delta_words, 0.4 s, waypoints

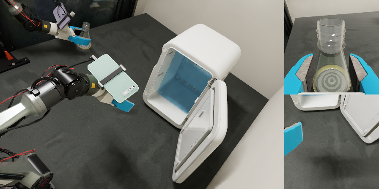R 89 611 571, 49 69 53, 73 0 -68, 102. L -103 793 1140, 82 33 47, 50 0 -87, 70. Camera 873, 20 70 69, 96 -27 0

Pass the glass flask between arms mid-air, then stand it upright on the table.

R right 3 down 4 near 3 cw 1 open 1 L left 3 down 26 away 7 tipaway 1 ccw 1 tipright 1 close 13
